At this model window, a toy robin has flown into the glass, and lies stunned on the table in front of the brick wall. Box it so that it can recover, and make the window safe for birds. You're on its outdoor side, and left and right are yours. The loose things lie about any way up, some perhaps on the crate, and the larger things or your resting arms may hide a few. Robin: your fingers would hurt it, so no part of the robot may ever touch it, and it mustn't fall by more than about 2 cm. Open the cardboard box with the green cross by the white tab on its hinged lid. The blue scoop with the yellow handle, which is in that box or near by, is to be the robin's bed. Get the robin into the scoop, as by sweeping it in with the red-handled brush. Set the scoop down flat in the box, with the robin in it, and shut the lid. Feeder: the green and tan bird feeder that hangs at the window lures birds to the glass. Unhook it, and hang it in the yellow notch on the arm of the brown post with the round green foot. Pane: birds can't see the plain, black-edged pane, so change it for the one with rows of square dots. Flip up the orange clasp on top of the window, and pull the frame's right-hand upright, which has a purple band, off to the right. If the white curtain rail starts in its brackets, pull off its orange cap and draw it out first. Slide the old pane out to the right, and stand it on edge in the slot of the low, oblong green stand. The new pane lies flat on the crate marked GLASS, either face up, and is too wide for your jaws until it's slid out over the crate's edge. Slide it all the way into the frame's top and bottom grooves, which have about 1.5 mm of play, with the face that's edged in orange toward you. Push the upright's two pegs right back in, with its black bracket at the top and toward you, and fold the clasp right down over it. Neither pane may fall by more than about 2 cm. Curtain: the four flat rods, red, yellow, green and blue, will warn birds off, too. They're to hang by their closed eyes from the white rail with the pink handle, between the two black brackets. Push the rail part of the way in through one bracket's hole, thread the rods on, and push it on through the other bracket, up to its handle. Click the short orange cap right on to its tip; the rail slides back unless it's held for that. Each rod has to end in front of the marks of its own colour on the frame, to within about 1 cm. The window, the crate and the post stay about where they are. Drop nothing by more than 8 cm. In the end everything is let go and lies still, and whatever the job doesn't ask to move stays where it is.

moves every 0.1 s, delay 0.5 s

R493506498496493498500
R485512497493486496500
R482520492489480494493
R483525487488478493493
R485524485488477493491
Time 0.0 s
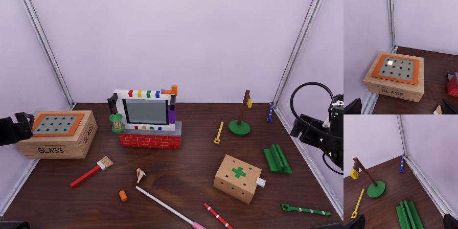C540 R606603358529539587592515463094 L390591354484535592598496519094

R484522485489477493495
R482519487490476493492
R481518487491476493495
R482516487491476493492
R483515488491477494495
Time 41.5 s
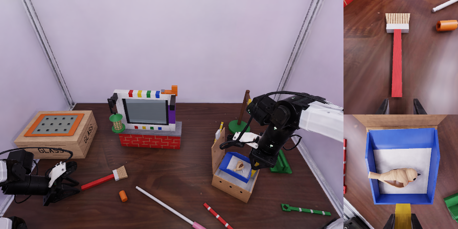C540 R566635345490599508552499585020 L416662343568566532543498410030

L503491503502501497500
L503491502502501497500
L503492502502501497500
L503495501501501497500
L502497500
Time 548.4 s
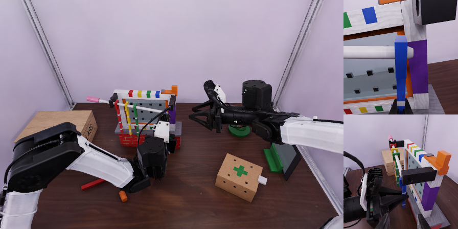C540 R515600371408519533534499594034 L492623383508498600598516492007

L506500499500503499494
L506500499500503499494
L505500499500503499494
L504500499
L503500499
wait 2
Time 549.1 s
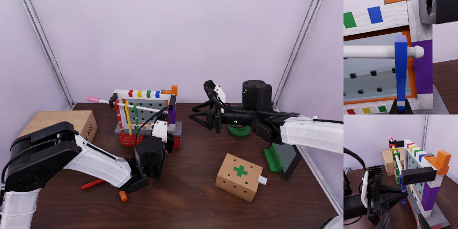C540 R515600371408519533534499594034 L491623383509498600598516492007

hold
hold
L496499500501501499509
L491497501
L483497501
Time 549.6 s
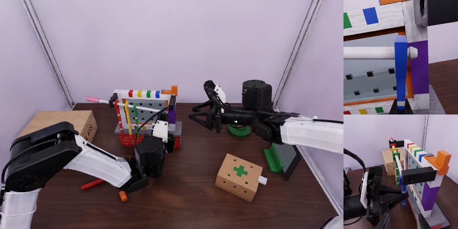C540 R515600371408519533534499594034 L492623383511498599598515489007

L476496504501501499500
L471496505
L473497505501499500500
L478498504
L486499503
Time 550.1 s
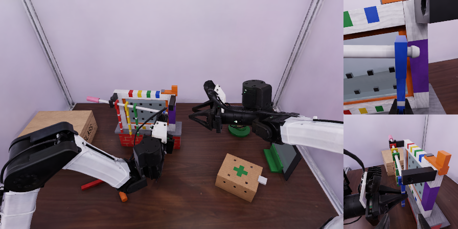C540 R515600371408519533534499594034 L491623382513498599598515488007

L488500502
L488500502
L488500502
L490500503
L491501503
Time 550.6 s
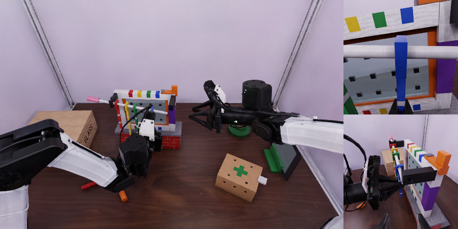C540 R515600371408519533534499594034 L481621384512498599598514489007

L491502502
L489502502500498501500
L490502502
L492502503
L494503502
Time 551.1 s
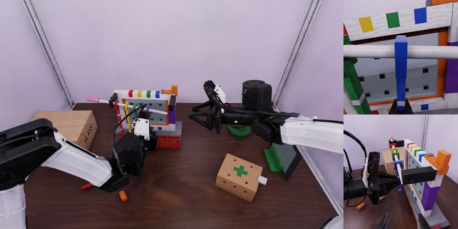C540 R515600371408519533534499594034 L478621384512497599598514488007

L495503502
L495503502
L495503502
L495503502
L496503501
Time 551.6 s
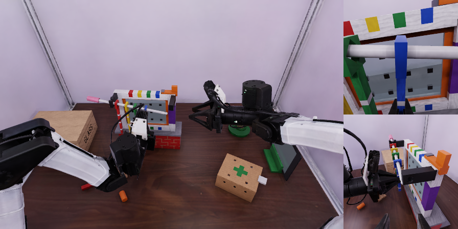C540 R515600371408519533534499594034 L476621384512497599598514489007

L498503501
L499503500
L499503501
L499503501
L499503500
L499503500
L499503500
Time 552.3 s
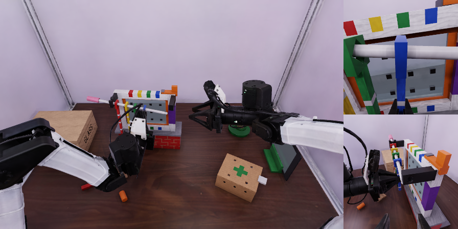C540 R515600371408519533534499594034 L475621385511497599598514489007

L499503500
L499502500
L500503500
L500503500
L500502500
L500502500
L500502500
L500502500
L500502500
L500502500
L500502500
L500502500
L500502500
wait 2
R497492504498505506500 L500501500499500501490
R494483507496510512500 L500499500
R492482507493514517500 L500499500499500501514
R490480504492515520500 L500499500499500501513
R490481502492514521500 L500499500499500500512
R492481502492515522500 L502495500
R493480503492515523500 L503492500502503497500
R493482503492516523500 L504490500502503496500
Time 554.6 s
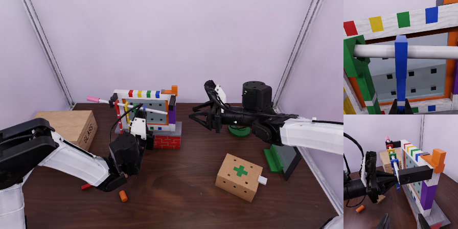C540 R515601373409518537538504592034 L475621385511497599598514490007

R494484503492516522500 L502488488503501494500
R494486504491516522500 L500486475504499493500
R494491505490516521500 L506495466500505496500
R494494506490516521500 L515502462496511499500
R494493505490516521500 L513503471491515502500
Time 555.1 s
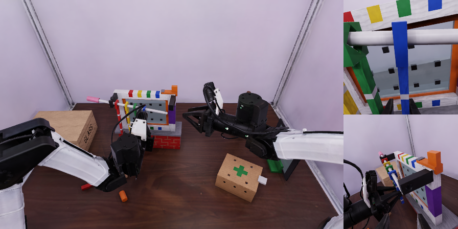C540 R510599371414505551550525583034 L474623385508500600598518492019

R495491505490516522500 L509504481487517505500
R494485504491515523500 L506493487485519504500
R494480505492515524500 L507483488484521502500
R493481504491515524500 L506476489484522501506
R493481504491515524500 L508473488484523501506
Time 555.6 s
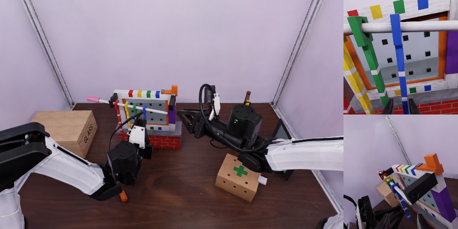C540 R506598370422495563555543572034 L475624376513502599598518487019

R492479503492515525500 L510473487485524501506
R493481503492515524500 L510475485484525501500
R493483503492515524500 L508478485484525501500
R493484502491515524500 L508478485484526502500
R492485502492515525500 L508477485485526501505
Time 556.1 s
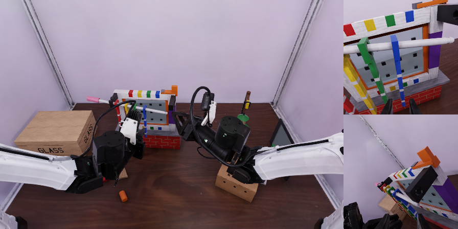C540 R502598368436490576554564555034 L474615371534518592592515464024

R492487502492515525500 L508476485486526501505
R492492503492515524500 L508482488485526501505
R492496504492514523500 L509486490484526502500
R492498504492514523500 L508487492484525502500
R491501504493514522500 L508489492483525502500
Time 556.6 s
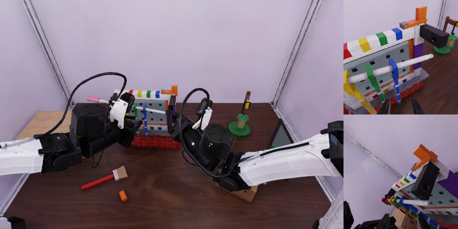C540 R498597367452486586546580539034 L473604369554532578580507441028

R489504503492514520500 L506490492483525502505
R488508503492514518500 L504489491483525501505
R488508503491514518500 L503488491483525501500
R488509503491514517500 L503488489483525500500
R488511502491514516500 L503487492484524500500
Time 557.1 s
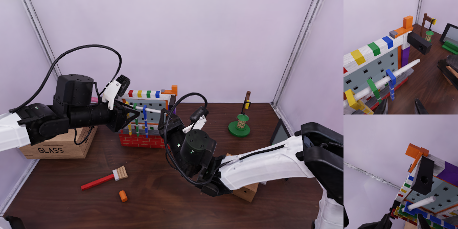C540 R494598368470485594532592524034 L472597370569544557565495425032

R487514501491514516500 L503486495485522499500
R486516501491514515500 L503485498489519499500
R487518501491513513500 L502487498491516498500
R490515500493510509500 L503492494494512498500
R491514500494509507500 L503492494496509497500
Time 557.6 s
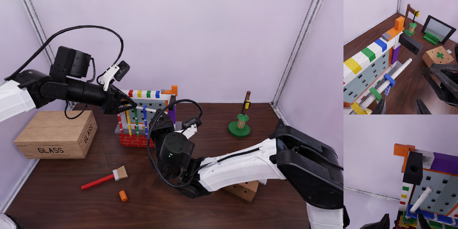C540 R490599369489488599513598513034 L471591373578554532549480415037

R489512499495508507500 L504492497498507497500
R487511499495507506500 L505490501500506497500
R488512500496505504500 L505492502501506497500
R490512502496505503500 L505495499500505497500
R492512503497504501500 L505496497500505497500
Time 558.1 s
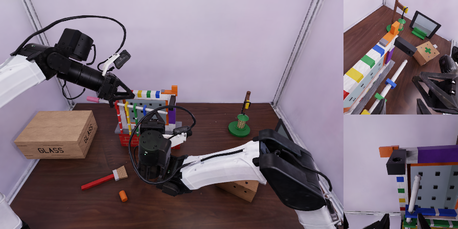C540 R487602370504495600496600505034 L470587376580557517539472412037

R492509505498503501500 L506495497500505497500
R494507506 L505495498500505497500
R495506505 L505495498501505497500
R496505503 L505496498501504497500
R496505502 L503498498500502498500
